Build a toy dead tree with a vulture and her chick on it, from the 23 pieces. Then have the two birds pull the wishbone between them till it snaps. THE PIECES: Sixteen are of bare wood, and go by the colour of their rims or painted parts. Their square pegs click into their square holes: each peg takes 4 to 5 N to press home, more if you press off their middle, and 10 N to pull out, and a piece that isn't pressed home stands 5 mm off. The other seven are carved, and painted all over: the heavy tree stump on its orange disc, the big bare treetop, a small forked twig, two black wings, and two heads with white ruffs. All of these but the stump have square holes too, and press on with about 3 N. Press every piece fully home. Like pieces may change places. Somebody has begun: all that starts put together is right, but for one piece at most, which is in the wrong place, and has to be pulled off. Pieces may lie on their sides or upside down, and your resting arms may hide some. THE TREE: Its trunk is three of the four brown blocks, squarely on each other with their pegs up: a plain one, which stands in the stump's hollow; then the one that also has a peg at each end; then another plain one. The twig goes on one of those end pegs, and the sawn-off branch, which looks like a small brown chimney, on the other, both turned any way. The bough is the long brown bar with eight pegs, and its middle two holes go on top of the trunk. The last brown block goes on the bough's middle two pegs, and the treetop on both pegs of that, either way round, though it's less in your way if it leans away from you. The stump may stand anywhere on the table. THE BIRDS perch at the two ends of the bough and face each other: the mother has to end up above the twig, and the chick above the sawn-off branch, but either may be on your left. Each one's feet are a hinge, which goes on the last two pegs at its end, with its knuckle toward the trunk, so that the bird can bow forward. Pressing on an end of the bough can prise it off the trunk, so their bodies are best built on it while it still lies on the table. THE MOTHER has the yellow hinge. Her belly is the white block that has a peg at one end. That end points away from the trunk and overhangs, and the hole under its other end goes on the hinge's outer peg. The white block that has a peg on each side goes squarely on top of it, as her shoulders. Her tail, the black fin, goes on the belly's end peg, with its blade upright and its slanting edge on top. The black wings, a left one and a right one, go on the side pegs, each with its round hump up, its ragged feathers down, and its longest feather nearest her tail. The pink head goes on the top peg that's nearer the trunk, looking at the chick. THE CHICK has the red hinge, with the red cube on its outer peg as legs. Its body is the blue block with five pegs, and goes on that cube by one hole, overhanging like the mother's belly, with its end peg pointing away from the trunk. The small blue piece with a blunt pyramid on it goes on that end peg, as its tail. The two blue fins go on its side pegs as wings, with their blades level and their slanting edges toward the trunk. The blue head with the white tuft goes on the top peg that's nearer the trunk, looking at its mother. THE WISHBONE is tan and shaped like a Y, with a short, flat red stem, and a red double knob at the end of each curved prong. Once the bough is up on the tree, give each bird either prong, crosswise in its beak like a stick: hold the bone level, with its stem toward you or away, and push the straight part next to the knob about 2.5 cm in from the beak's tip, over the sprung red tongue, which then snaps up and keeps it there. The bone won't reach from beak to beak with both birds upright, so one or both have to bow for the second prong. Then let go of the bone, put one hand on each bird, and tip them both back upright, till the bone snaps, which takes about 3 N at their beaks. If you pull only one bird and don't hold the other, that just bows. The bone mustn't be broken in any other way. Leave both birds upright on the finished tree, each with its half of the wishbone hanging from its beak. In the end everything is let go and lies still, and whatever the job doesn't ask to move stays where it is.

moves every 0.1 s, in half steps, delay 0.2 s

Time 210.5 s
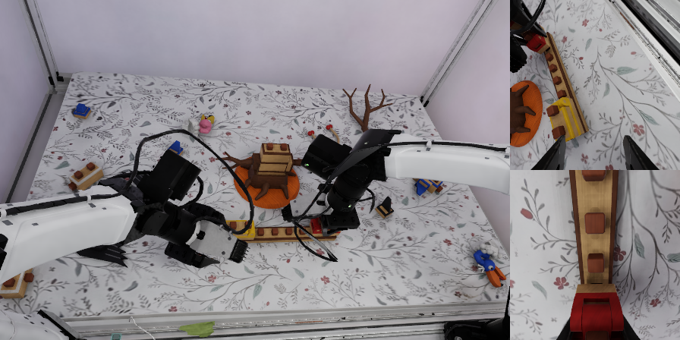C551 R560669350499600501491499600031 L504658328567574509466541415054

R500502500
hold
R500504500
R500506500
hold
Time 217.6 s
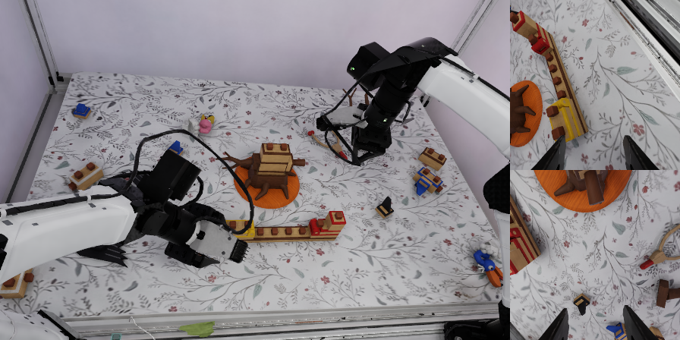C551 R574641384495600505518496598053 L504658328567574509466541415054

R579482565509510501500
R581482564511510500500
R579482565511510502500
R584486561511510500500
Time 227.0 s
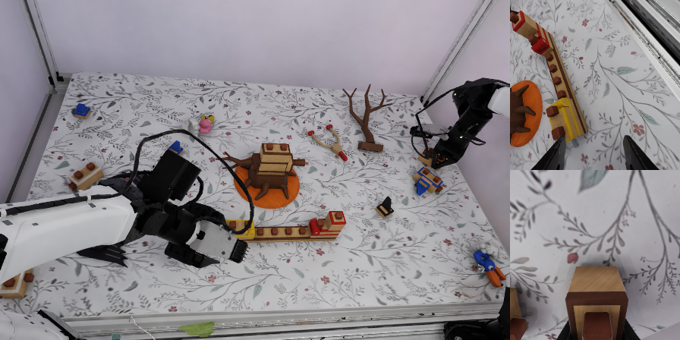C551 R653676413500600500563500578031 L504658328567574509466541415054

R472398521513494500490 L473474542492466501500
R456398520513492500490 L473466544492464501500
R448404515513492500490 L473466542492464501500
R442400515515492499490 L474466539492464501500
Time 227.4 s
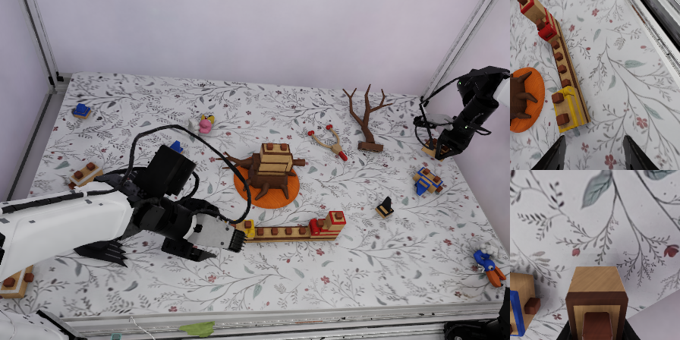C551 R651667415500600503561498579031 L501657332565575513475537411054

R441402513517492500490 L471470538489462500500
R442404511517494500490 L469470537489462500500
R438408506518492502490 L467468538491462499500
R434404505518492502490 L467466538491462499500
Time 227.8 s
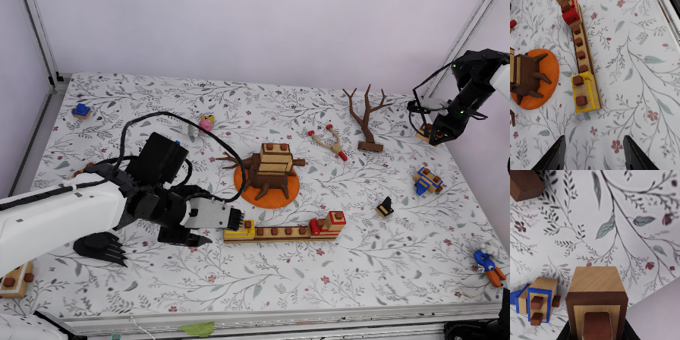C551 R642657418500600508557493582031 L498654337562576520490533406054

R430408502518492502490 L466466536493462498500
R423410500518490504490 L466466534493462498500
R421428493514490503490 L465466532493460498500
R421442487512490504490 L465464532493462498500
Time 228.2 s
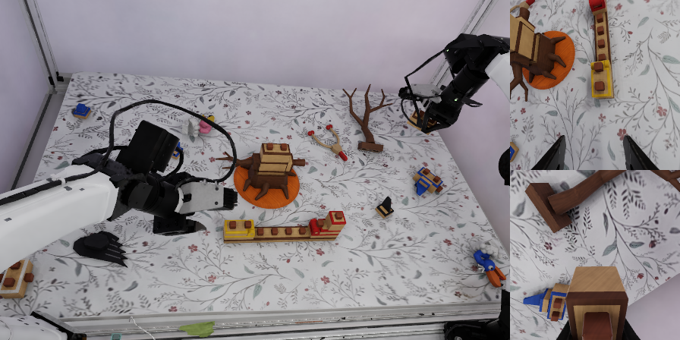C551 R631647420499599515552488584031 L493651342558576527506529405054

R418444485512490504490 L463464533492460496500
R417448483512490504490 L461464533494460496500
R417442482513490506490 L460464530494460496500
R416438480515488507490 L462464529494462496500
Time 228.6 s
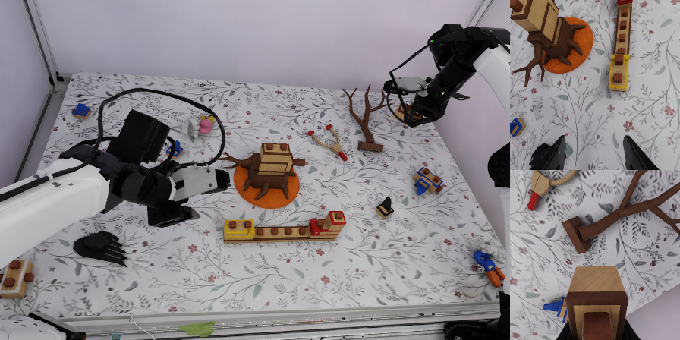C551 R617643417497599517546486588031 L489647346554577533522525406054

R418436479515488507490 L462460529494462496500
R417442477514488508490 L461462527496462495500
R418442473514490508490 L460464523496462495500
R417444471514490508490 L461466521497464497500
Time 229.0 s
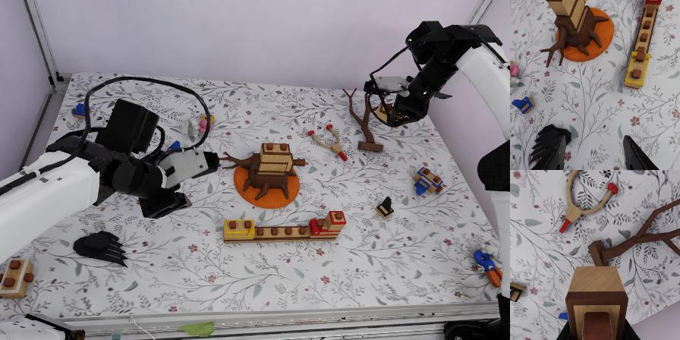C551 R603640413495598517538486591031 L483644350549578539539521410054

R420456468509490507490 L461464523497466497500
R420454463509488507490 L467466521499470496500
R420454463510488509490 L470470517499474496500
R422464461507488508490 L475474513499478498500
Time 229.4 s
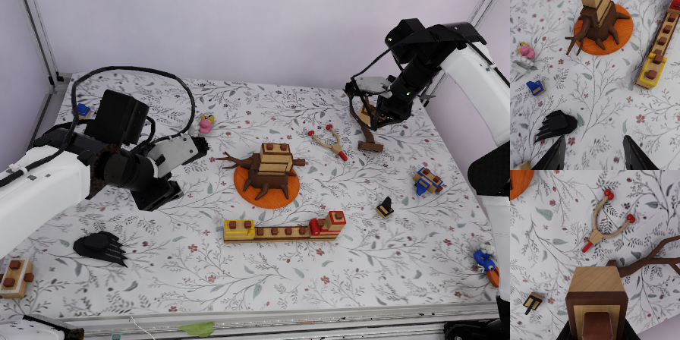C551 R589638408492598519532485594031 L479641352544578544552518417054

R423470458507490508490 L481476511501484497500
R423470454505490509490 L487478511504488499500
R423470454505490509490 L491480510504492499500
R423464454508488510490 L493480509504492501500
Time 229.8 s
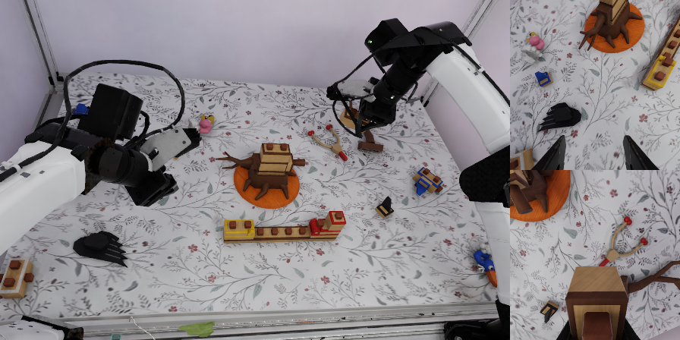C551 R577637400490598518524485596031 L476639353541579546559515421054

R425466451508488510490 L495480508504494501500
R426470450505488509490 L495480508504494501500
R429474447505488509490 L496482508506496500500
R431478444503488509490 L498488505
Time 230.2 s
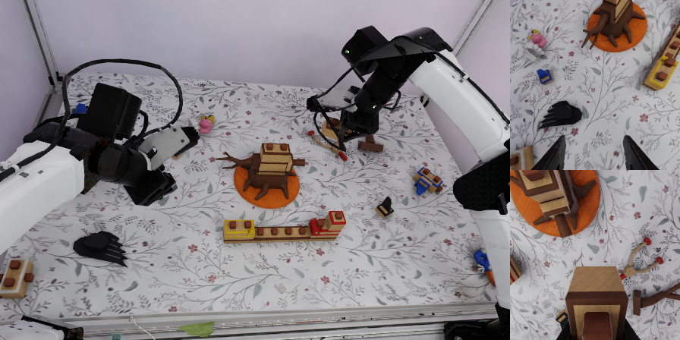C551 R565638392489598516517486598031 L475639354540579547561515422054

R434490443500490506490 L499496503
R436490442500490506490
R436490441503490508490
R439500439500490506490
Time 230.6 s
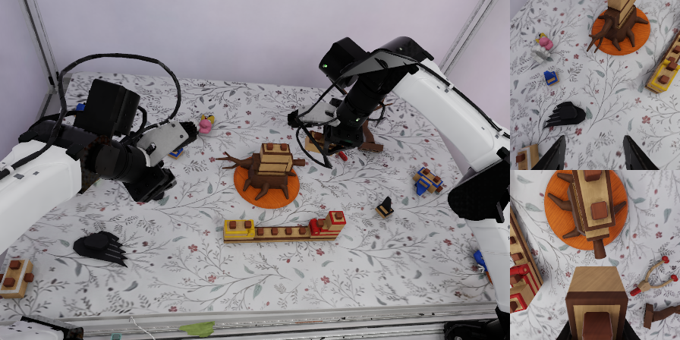C551 R555639382489599513509488599031 L475637354539578549562517423054

R447514436497490503490
R451508441499490504490
R453506443499490504490
R460510444499492503490
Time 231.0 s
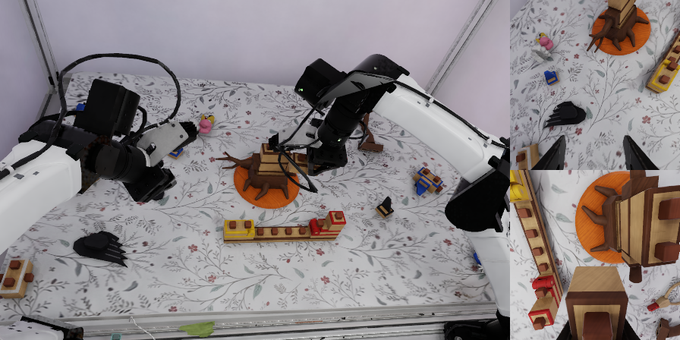C551 R547645370493599508501492600031 L475637354539578549562517423054

R467516444499492503490
R473526444496494499490
R480528446496494499490
R478518453499494503490
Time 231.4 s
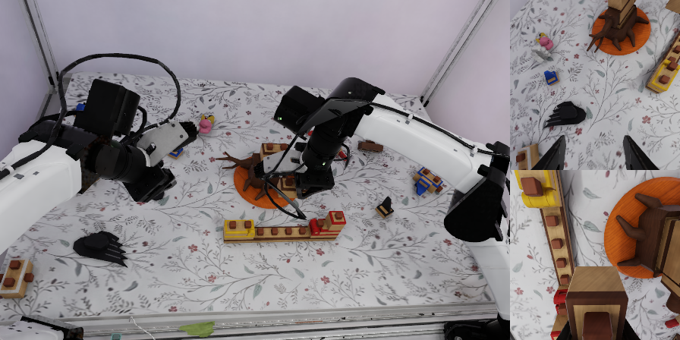C551 R543653360498600503495497600031 L475637354539578549562517423054

R482516457499494503490
R483502470500496506490
R483494483502498510490
R486492492502500512490
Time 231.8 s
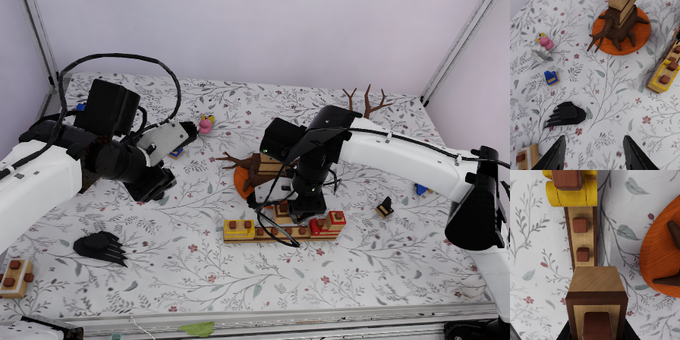C551 R542662351505600500491501600031 L475637354539578549562517423054

R487492494502500512490
R485486495504500511490
R482478496505500513490
R482478498505500513490
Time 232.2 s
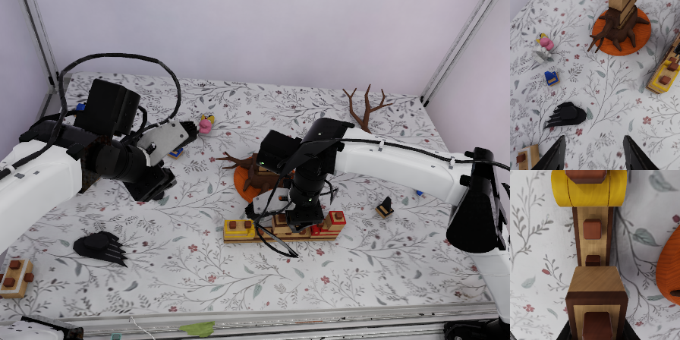C551 R542667349507600499490502599031 L475637355539578549562517423054

R485478501503500514490
R486476503502500512490
R488480502502500512490
R488480502502500510490
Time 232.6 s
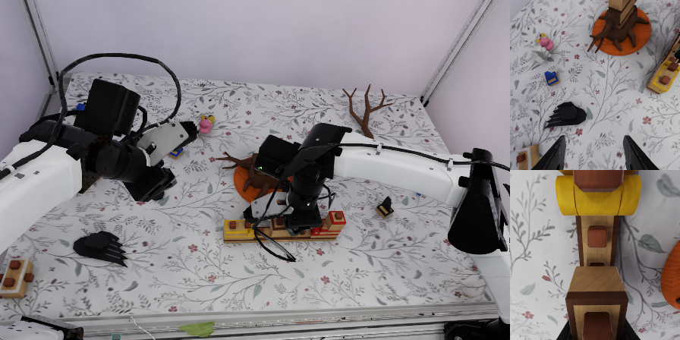C551 R541669348506600499490501599031 L475637355539578549562517423054

R490482502502500510490
R490482502502500510490
R492484501501500508490
R492484501501500508490
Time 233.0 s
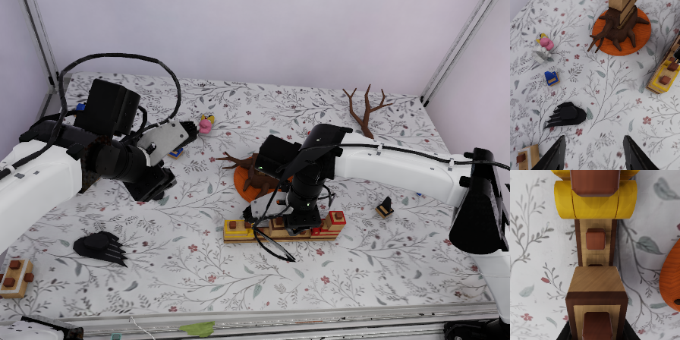C551 R541669348504600500490501599031 L475637355539578549562517423054

R492482501501500508490
R492482501501500508490
R494482500501500508490
R494484500500500506490
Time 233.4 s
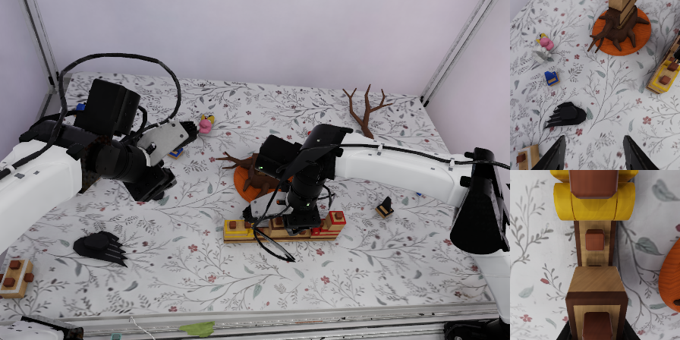C551 R541669348504600500490500599031 L475637355539578549562517423054

R494482500500500506490
R494484502
R494486502
R497488503
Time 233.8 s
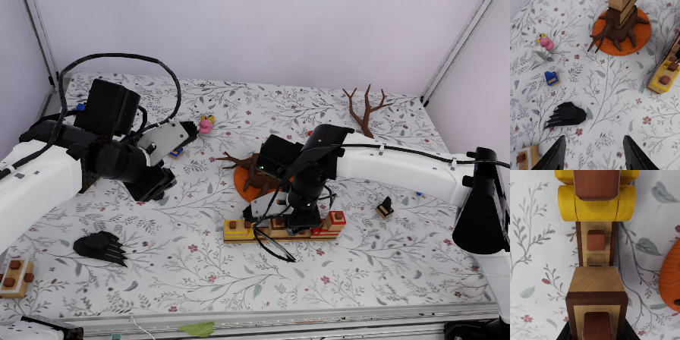C551 R541668348503600500490500599031 L475637355539578549562517423054

R497494503
hold
hold
hold
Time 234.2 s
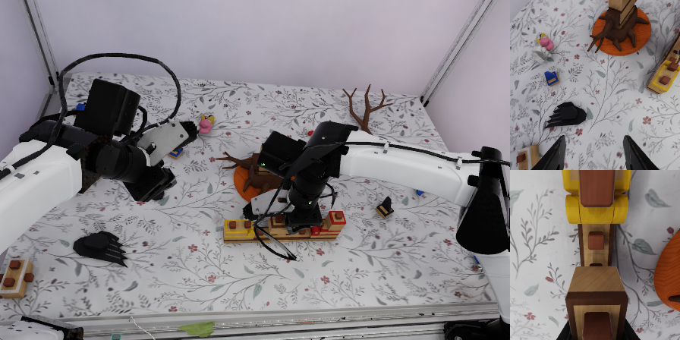C551 R540667348501600500490500599031 L475637355539578549562517423054

hold
R501504502
R501508502
R503510501
R503514501
R504516501
R506516500
R508516499
R510516498
R510516498
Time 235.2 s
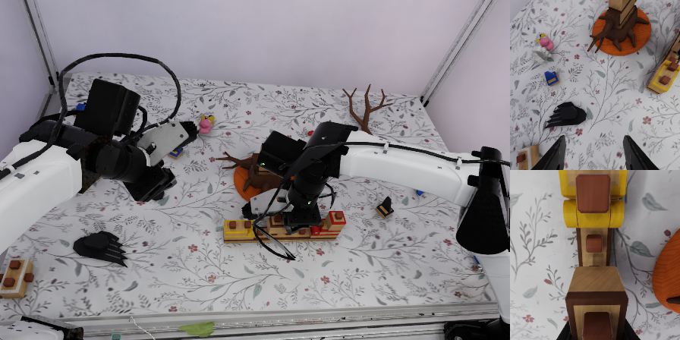C551 R539667348500600501490499599031 L475637355539578549562517423054

R509514497
R504508501
R503504501
hold
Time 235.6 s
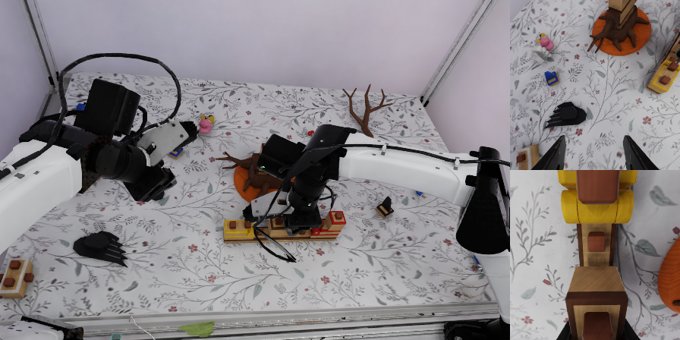C551 R540669348501600500490500599031 L475637355539578549562517423054

R500502500
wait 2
R502502499
R502502499
R500504500
hold
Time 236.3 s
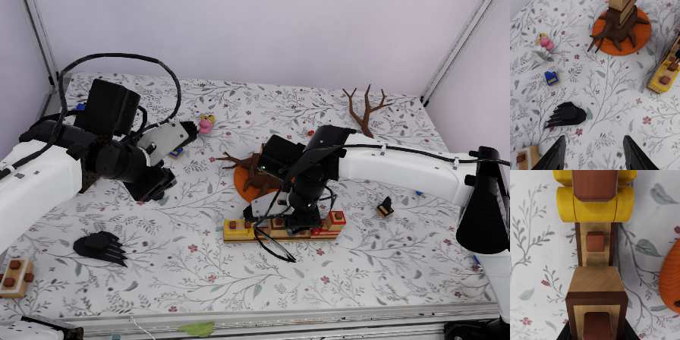C551 R540669348501600500490500600031 L475637355539578549562517423054

R500504500
R500506500
R500506500
hold
hold
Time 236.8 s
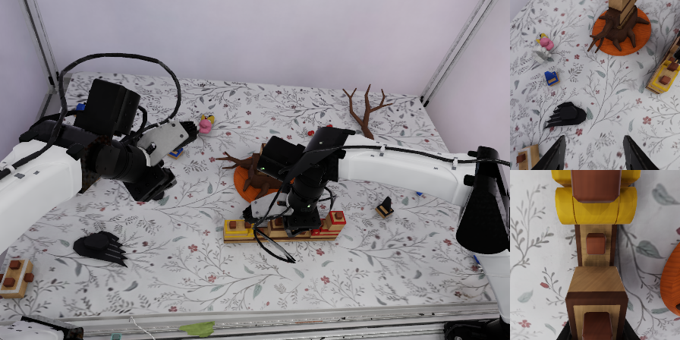C551 R540670348501600500490500600031 L475637355539578549562517423054

hold
R504516499499500496490
R509532497498500494490
R519552493495502487490
R527566488493500481490
R538578482496496476490
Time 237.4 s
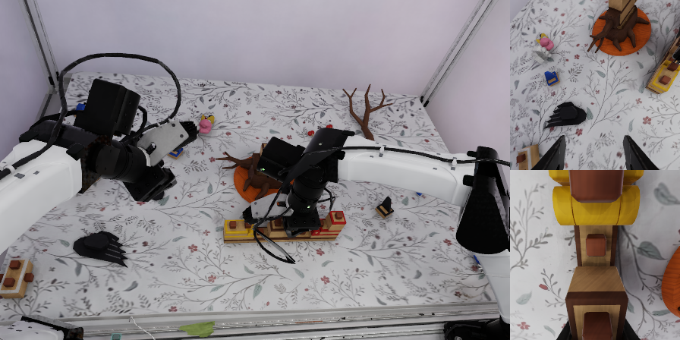C551 R540671348501600500490500600031 L475637355539578549562517423054

R549592476498492471490
R552590479492496477490
R553584481484498480490
R546582485478504474490
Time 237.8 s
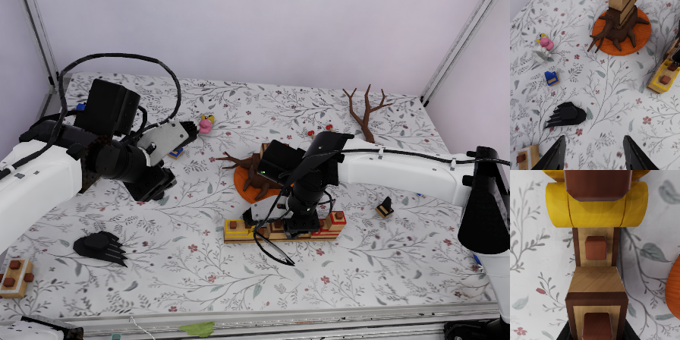C551 R541672348500600501490499599031 L475637355539578549562517423054

R541580489475510467490
R538578486481506460490
R535578481491502458490
R541580479495500468490
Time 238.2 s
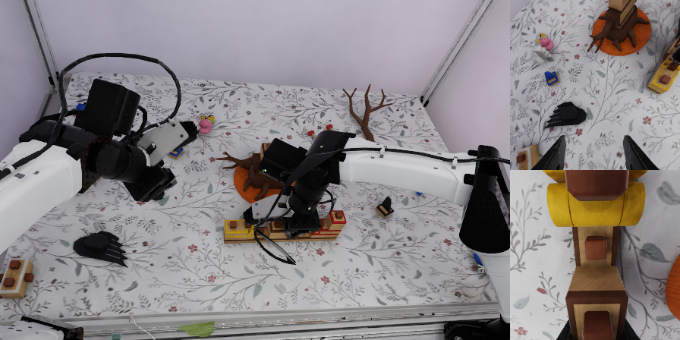C551 R540672348500600498491502600031 L475637355539578549562517423054

R546580481496500476490
R531556491498500488490
R513530495499500496490
R506506500502500499490
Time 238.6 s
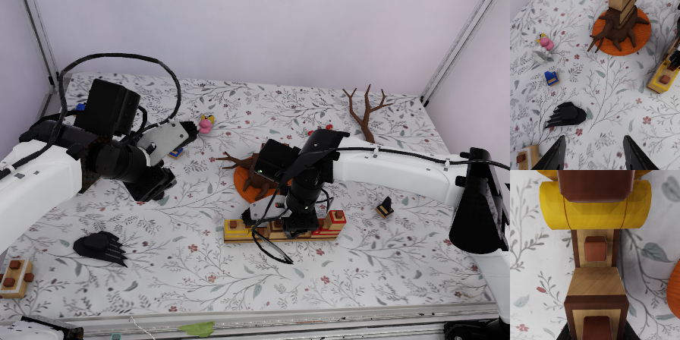C551 R541672348502600499491501600031 L475637355539578549562517423054

R496482501504500505490
R499482503500500500490
R498484505496500495490
R497488503497500499490
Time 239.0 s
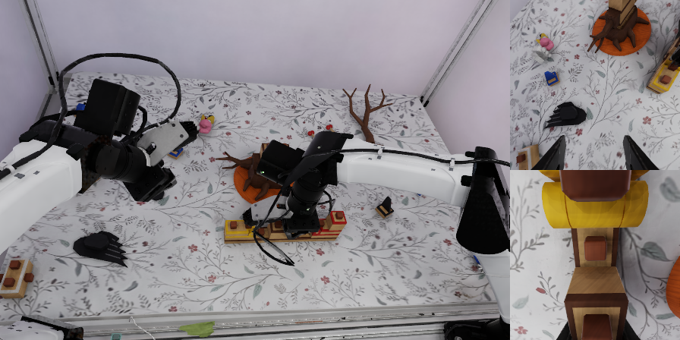C551 R541672348501600500491500600031 L475637355539578549562517423054

R494500502500500500490
R503518497
R503518497
R499512498
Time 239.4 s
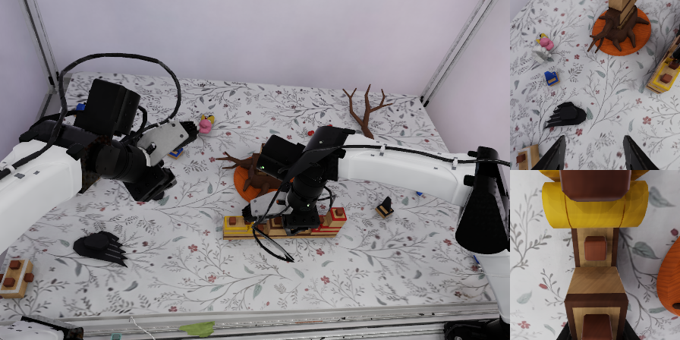C551 R540670349501600501491499600031 L475637355539578549562517423054

R496506501
R498506501
R498506501
R497506499
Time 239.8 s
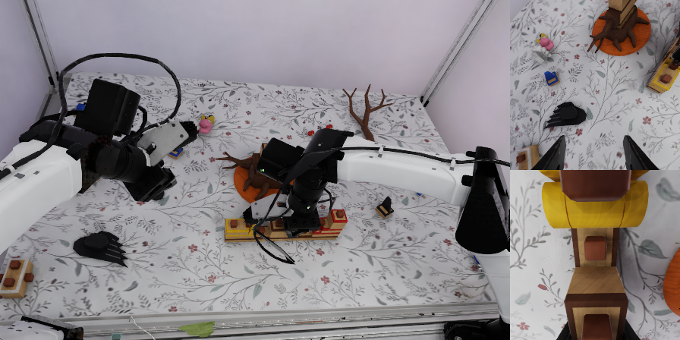C551 R541671348501600500491500600031 L475637355539578549562517423054

R497506499
R498506501
R498506501
R498506501
R498506501
R498504501
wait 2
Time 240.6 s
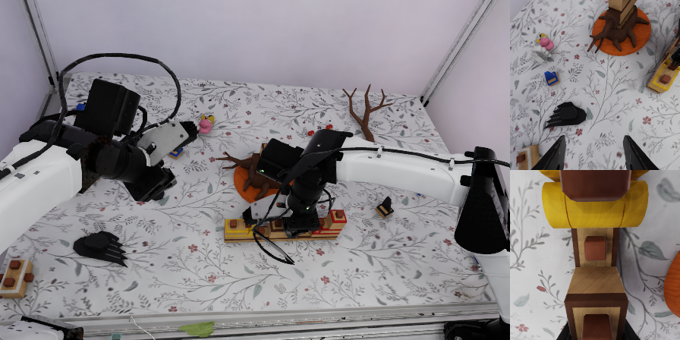C551 R541672348502600500491500600031 L475637355539578549562517423054

hold
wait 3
R499500503501500502523 L499500498500500500532
R501500502500500500523 L499500498500500500532
R503500501500500500519 L499500498500500500521
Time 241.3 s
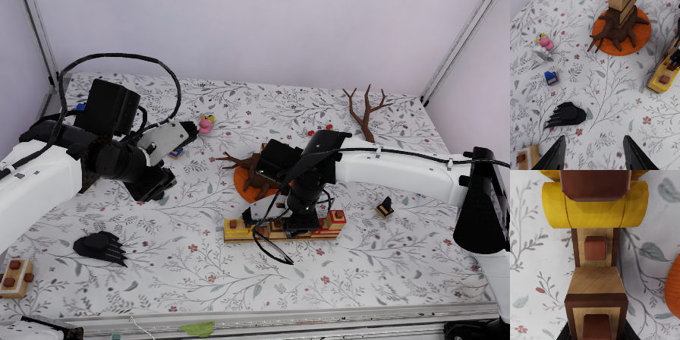C551 R541672348502600500491500600032 L475637355539578549562517423059

hold
R503490501 L487506498499500504500
R503478501 L474512499500500511500
R501454502 L449524495499502522500
R506438500 L428536490496502531500
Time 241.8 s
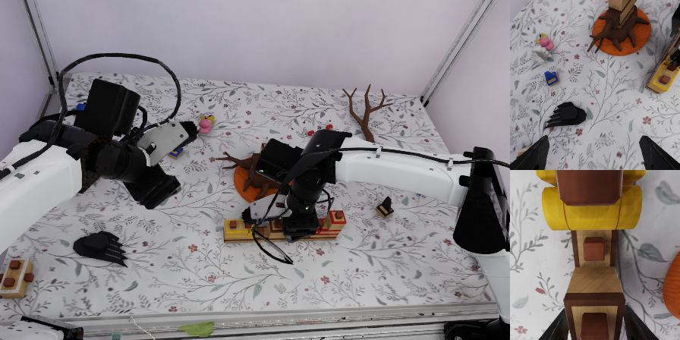C551 R540671349501600501491500600053 L474637355539578549562517423085

R513430495498500494500 L412548481495504540500
R521436492495500491500 L402554472491506546500
R526448488493500488500 L410550469491508546500
R527462488493500488500 L409544465489510547500
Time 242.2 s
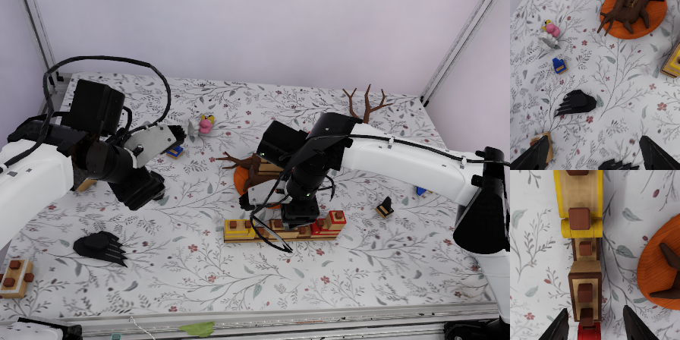C551 R537661350496600503491496600053 L466640355531581549560523423085

R529474487493500486500 L408542459487512547500
R531484486493500486500 L412540458486512543500
R526492490493500488500 L411540449484514542500
R524502491494500489500 L412540445480516544500
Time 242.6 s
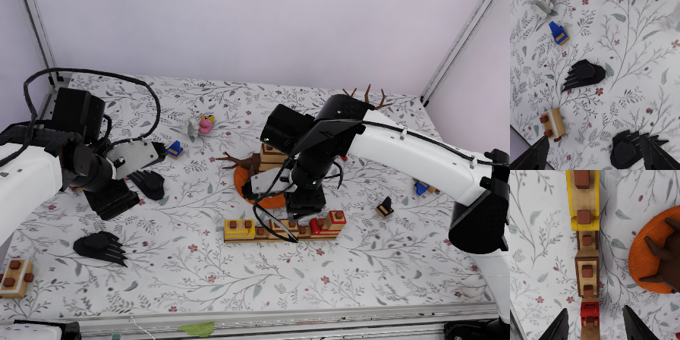C551 R537652350496600503491497600053 L453646351517588545552531420085

R521508492495500491500 L420538444481516541500
R517510494495500491500 L420536438477518541500
R515510494495500493500 L421536431472518540500
R515510494495500493500 L427532435473516536500
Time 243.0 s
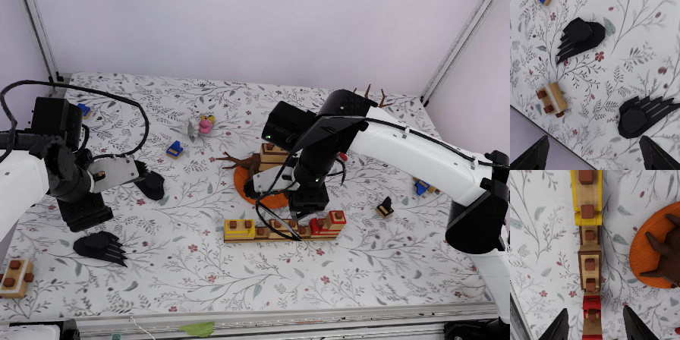C551 R538651350498600502491498600053 L442651346504592539543533416085

R514508497498500494500 L429532428468518535500
R512508498498500494500 L428532420466522534500
R512508498 L436528423467520531500
R506504500 L437528416464522530500
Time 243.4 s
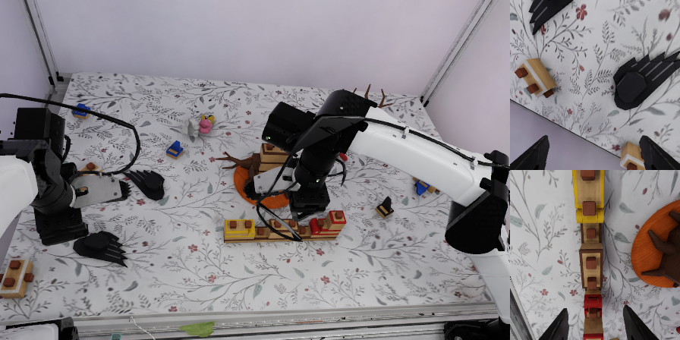C551 R539651349499600501491499600053 L432655339493595530533530410085

R504502501 L443526414461524527500
L448522417462522525500
L453520419463520522500
L462518426464520518500
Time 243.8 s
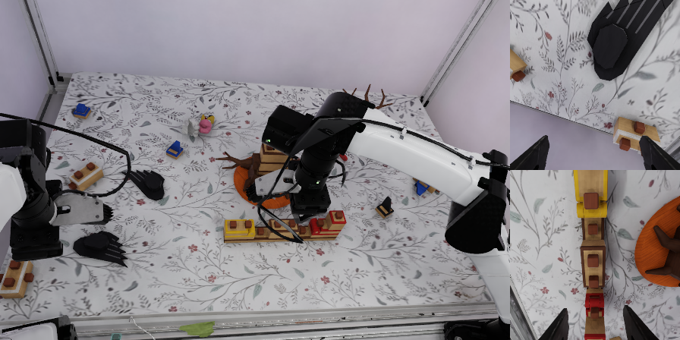C551 R540652349501600500491500600053 L423658330484597518522522405085

L468516431467518514500
L473514438469514514500
L479514444472512510500
L484516450476510509500
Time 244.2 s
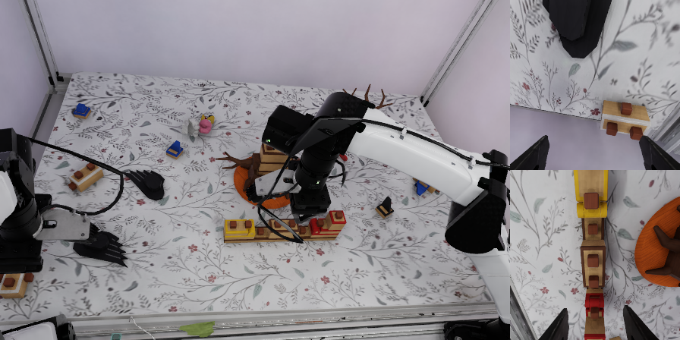C551 R540652349501600500491500600053 L418660323479597510514513402085

L486518456479508508500
L487520458481506505500
L486520462481506507500
L485518465483504506500
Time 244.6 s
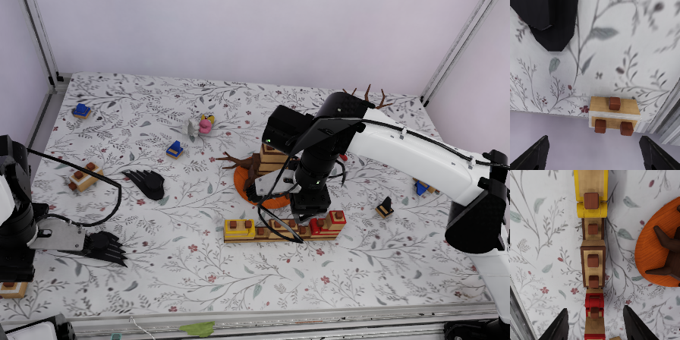C551 R540652349501600500491500600053 L416662320477597505510507401085

L486516469485504506500
L488512474487502505500
L490508478488502507500
L492506479489502506500
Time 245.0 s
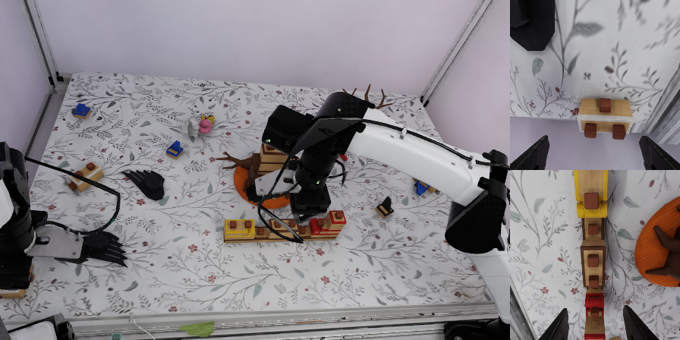C551 R540652349501600500491500600053 L415664317477597502509504400085

L494506479489502504500
L494506479489502504500
L497506480491502503500
L496504484492502503500
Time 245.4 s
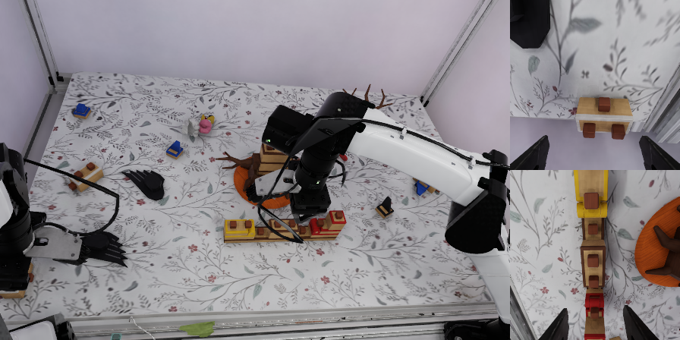C551 R540652349501600500491500600053 L415664317476597501508503400085

L498502490
L500500494
L501498497
hold
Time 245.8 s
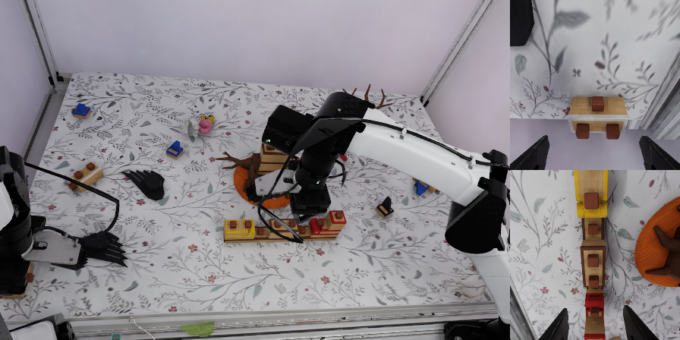C551 R540652349501600500491500600053 L414665315474597499507501400085

hold
hold
hold
hold
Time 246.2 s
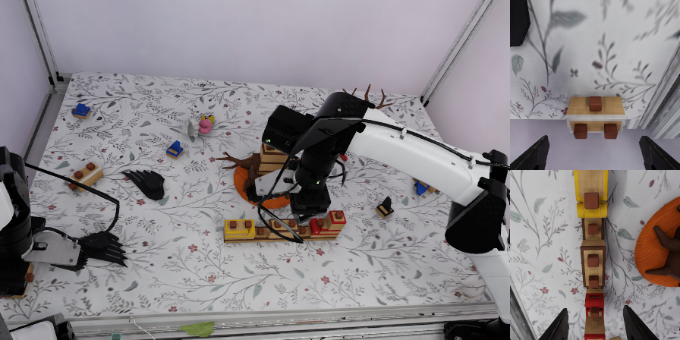C551 R540652349501600500491500600053 L414665315474597498507500400085

L496512501
L492524501
L490536502
L489540504
L491530510
